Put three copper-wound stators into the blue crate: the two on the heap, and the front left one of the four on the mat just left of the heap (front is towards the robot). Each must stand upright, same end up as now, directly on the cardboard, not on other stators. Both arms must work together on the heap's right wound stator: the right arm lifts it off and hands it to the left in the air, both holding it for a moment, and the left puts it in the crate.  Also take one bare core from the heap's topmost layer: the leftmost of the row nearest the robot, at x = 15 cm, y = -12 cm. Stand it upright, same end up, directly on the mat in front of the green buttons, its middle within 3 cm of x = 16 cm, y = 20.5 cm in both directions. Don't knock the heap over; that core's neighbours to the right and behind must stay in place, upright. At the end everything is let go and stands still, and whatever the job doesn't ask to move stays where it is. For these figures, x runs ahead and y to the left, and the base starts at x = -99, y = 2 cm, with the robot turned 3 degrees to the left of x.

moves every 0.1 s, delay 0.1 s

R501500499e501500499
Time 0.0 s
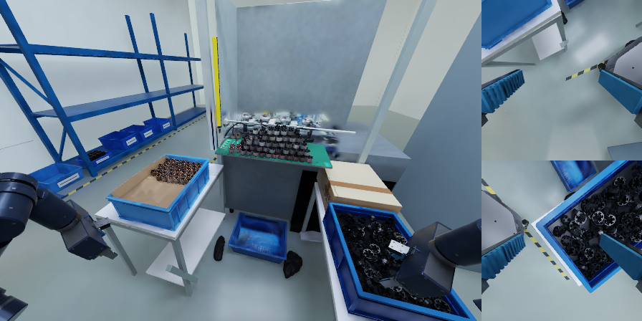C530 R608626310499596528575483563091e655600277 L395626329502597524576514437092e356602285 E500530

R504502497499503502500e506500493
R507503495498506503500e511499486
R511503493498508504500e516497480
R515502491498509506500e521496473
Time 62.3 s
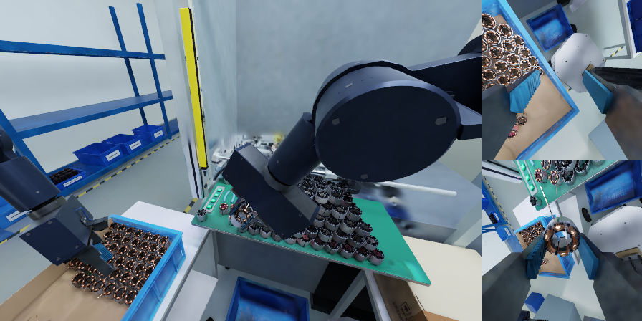C531 R496578313462589525569545444035e584490262 L422600300537592488562466429052e337543274 E500530

L507493509496493502500e511493511
L511490513494489502500e515491514
L516487516492486502500e520488517
L520484518491484503500e526486520
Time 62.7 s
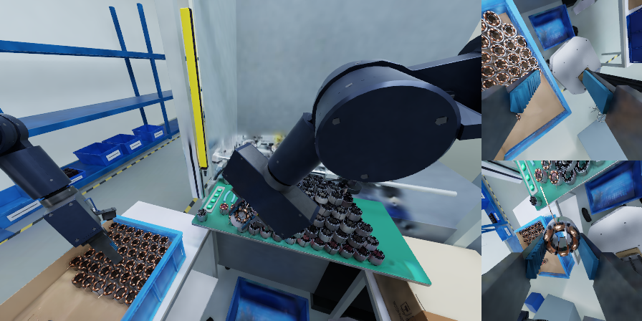C531 R496578313462589525569546444035e584490262 L426596306536592486574462444052e344539280 E500530

L524483519490482504500e531485522
L528482519489480505500e536484522
L532480519488479505500e541484522
L536480518488477506500e545485520
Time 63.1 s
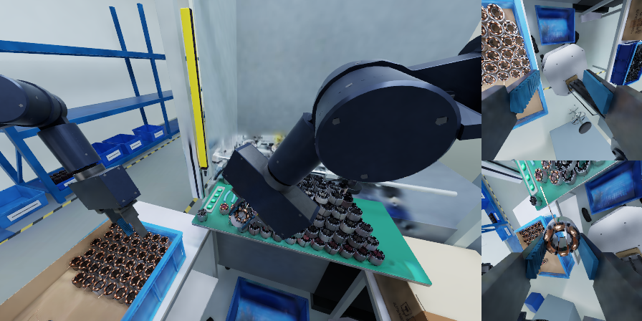C531 R496578313462589525569546444035e584490262 L436589314535592482587461472052e356533288 E500530

L540481515488476506500e548486518
L543482512488477506500e551487515
L545483510488477506500e553489512
L546484506488477506500e554491508
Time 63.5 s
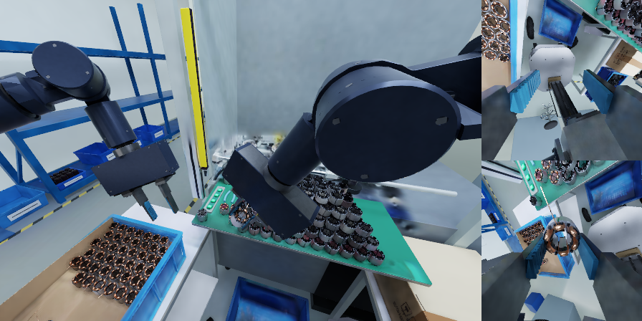C531 R496578313462589525569546444035e584490262 L453580320535591477594467513052e376528295 E500530

L546486502488477506500e554493505
L546488499489478506500e553496502
L544490497490480506500e551498499
L541492494491481506500e547500496
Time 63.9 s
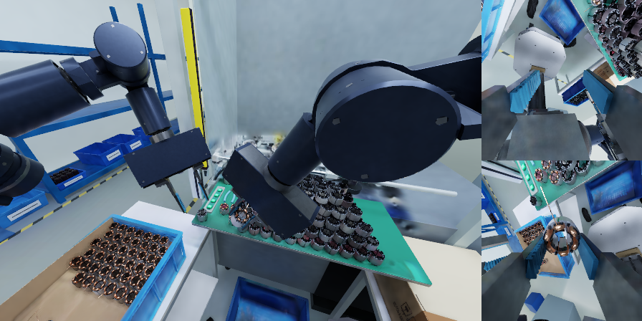C531 R496578313462589525569546444035e584490262 L475574322536589473583483553052e400525297 E500530

L538494492491483505500e542502495
L533495491492486504500e538503494
L528497491494488504500e531503493
L522498492495490503500e524502494
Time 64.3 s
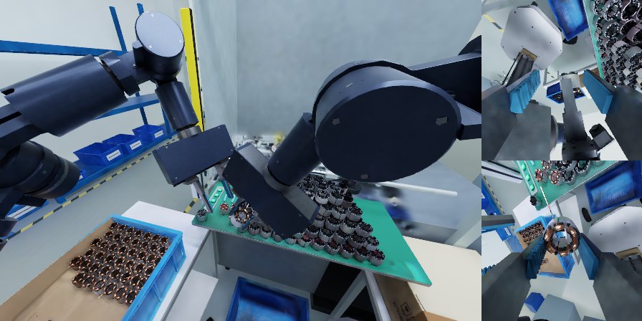C531 R496578313462589525569546444035e584490262 L489571319536589471569496573052e416525295 E500530

L516499494496493502500e517502495
L509500497498496501500e510502497
L504500498e502501499
hold
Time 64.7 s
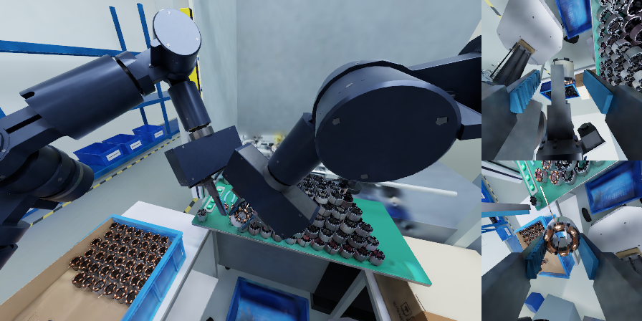C531 R496578313462589525569546444035e584490262 L493571317536588470564500577052e422526293 E500530

hold
hold
hold
L501505499
L503508497
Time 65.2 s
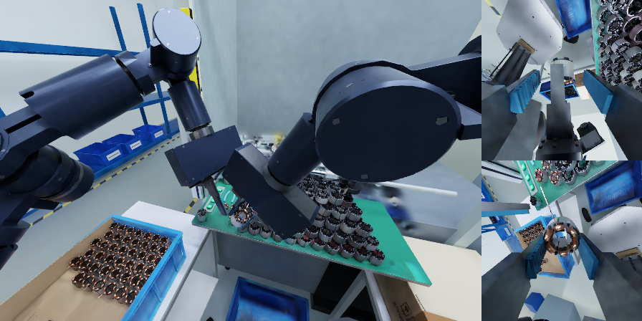C531 R496578313462589525569546444035e584490262 L493571317536588470563500577052e422526293 E500530

L503506498
L503505498
L503506498
L502506498e497507505
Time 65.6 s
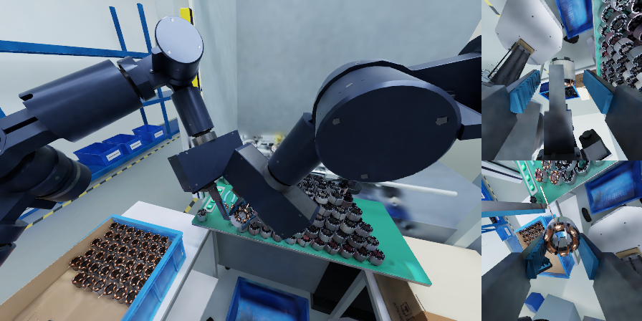C531 R496578313462589525569546444035e584490262 L495574316536588470563500577052e420526294 E500530

L501504499e498508505
L502504499
L502505499
L502505499
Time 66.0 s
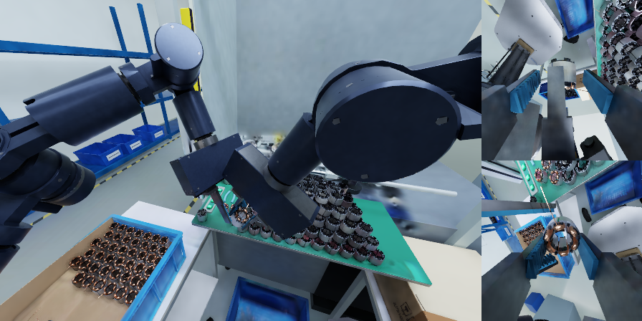C531 R496578313462589525569546444035e584490262 L496576315536588470563500577052e419528296 E500530

L502504499
L501503499
L500502499
L501502499
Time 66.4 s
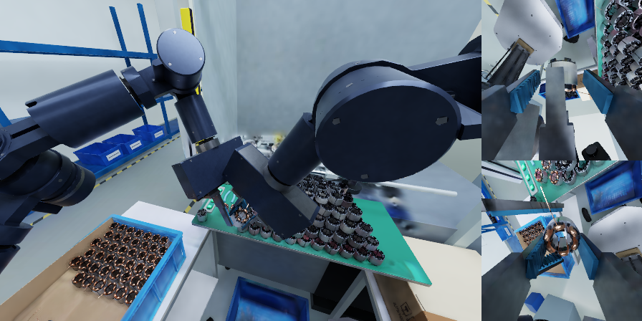C531 R496578313462589525569546444035e584490262 L496577314536588470563500577052e418529296 E500530

L501503499
L501503499
L501503500
L501503500
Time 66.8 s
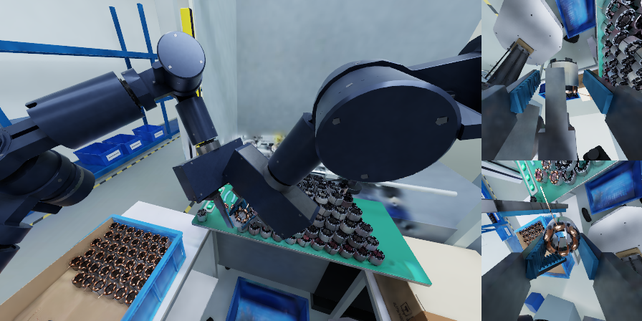C531 R496578313462589525569546444035e584490262 L497578314537588470563500577052e418529296 E500530

L501502499
L501502499
L501503499
L501503499
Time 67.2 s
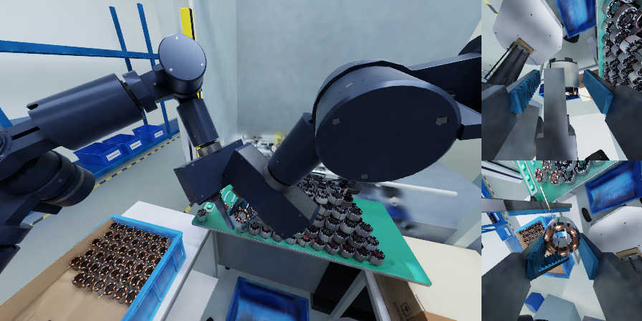C531 R496578313462589525569546444035e584490262 L497579314537588470564500577052e418529297 E500530

L500502500
L500502500
L501503500
L501503499
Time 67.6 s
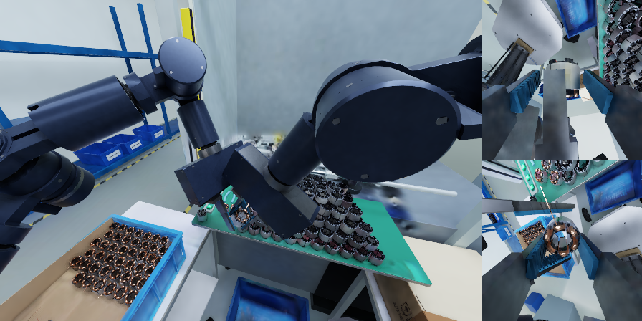C531 R496578313462589525569546444035e584490262 L498579313537588470564500577052e417529297 E500530

hold
L500500500500500500460
L500500500500500500460
L500501500500500500463
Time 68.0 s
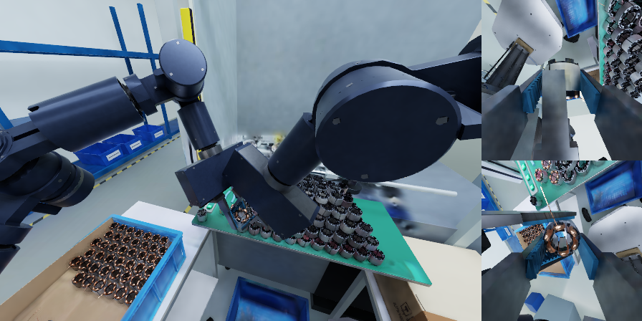C531 R496578313462589525569546444035e584490262 L498580313537588470564500577038e417529297 E500530

L500500500500500500463
L500500500500500500463
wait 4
R500501500500500500518
R500501500500500500518
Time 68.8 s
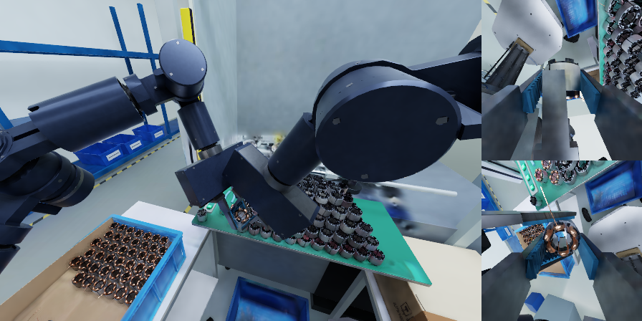C531 R496578313462589525569546444037e584490262 L498580313537588470564500577037e417529297 E500530

R500500500499500500514 L500501500500500500464
L500501500500500500466
L500500500500500500466
L500500500500500500466
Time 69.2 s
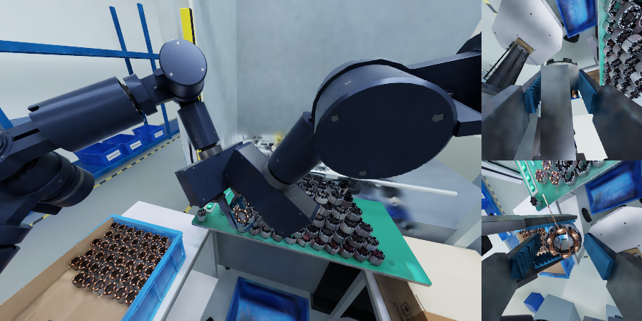C531 R496578313462589525569545444052e584490262 L498580313537588470564500577035e417529297 E500530

R503493498
R507486495
R514475494
R519468493e518491480
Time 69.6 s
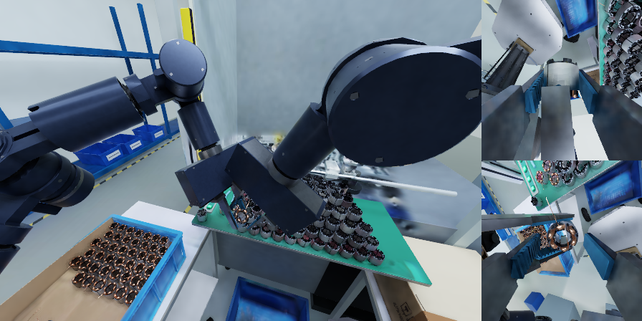C531 R499572311462589525569545444052e589489260 L498580313537588470564500577035e417529297 E500530

R529467496e525491479
R538468498
R538471500
R535474500
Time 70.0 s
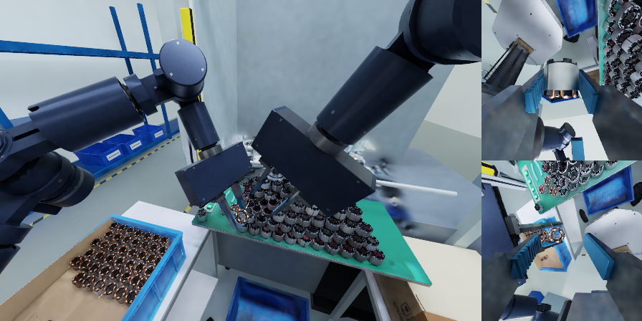C531 R511560311462589525569545444052e598486254 L498580313537588470564500577035e417529297 E500530

R526481500
R518486500e511499488
R509493501e503499491
R503498501
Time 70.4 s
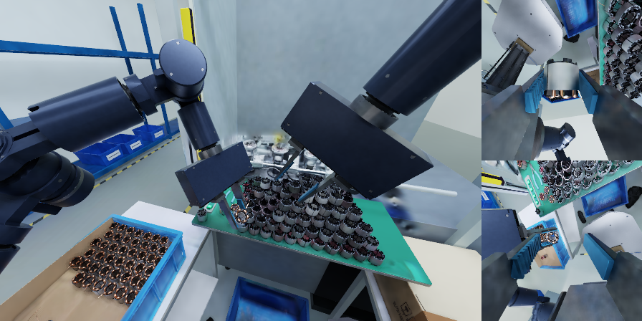C531 R521552310461589525569546444052e606486251 L498580313537588470564500577035e417529297 E500530

R500501500
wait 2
L496503501500501500490e498502501
L484510505500503501490e490505505
L468520510500507502490e480509509
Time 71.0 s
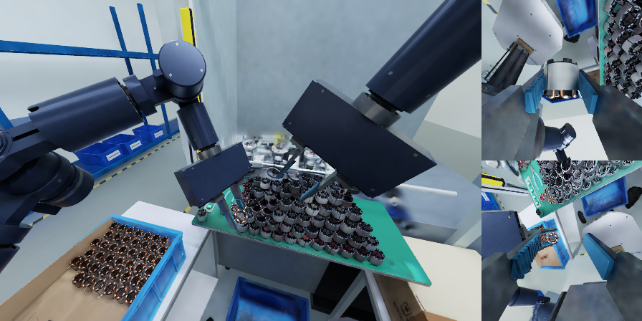C531 R521552310462589525569546444052e606485250 L495581314536588470565500576035e413531298 E500530

L453531512500510503490e470514513
L439540510499512503490e460519514
L427548505497514503490e451524514
L418555498495516504490e447530511
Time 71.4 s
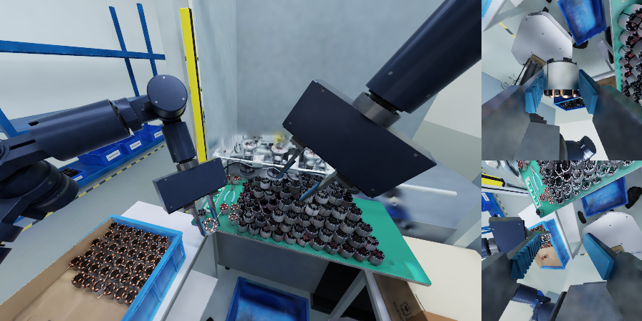C531 R521552310462589525569546444052e606485250 L474595317527589464577503564035e401537302 E500530

L411560487492518503490e444534507
L408561474490520502490e441537501
L408559462487520500490e441538494
L411554451485520498490e442538487
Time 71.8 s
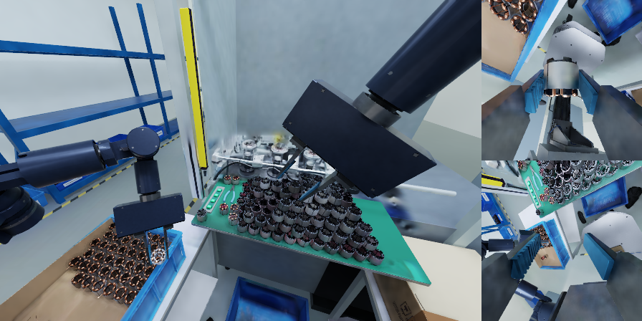C531 R521552310462589525569546444052e606485250 L436620309511585448592511538035e378550304 E500530

L417546441484519496490e445536481
L425538436484518495490e450533477
L436529436484516494490e457529475
L448520440485513493490e464524475
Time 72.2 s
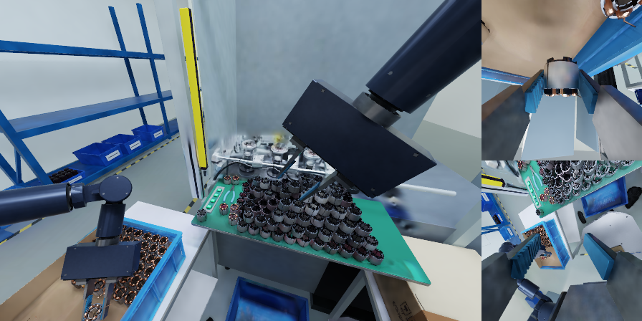C531 R521552310462589525569546444052e606485250 L400640281497568427600508504035e355565295 E500530

L459512449487510493490e471518477
L471507461490507495490e479512482
L484503477495504497490e488507489
L495501491e495503496
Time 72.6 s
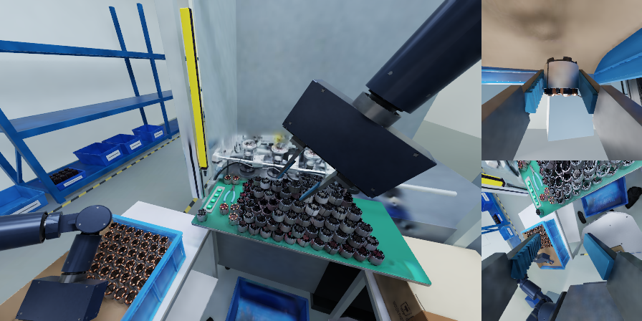C531 R521552310462589525569546444052e606485250 L387643264493558419600500492035e345571287 E500530

hold
hold
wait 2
L500506501
L500512501
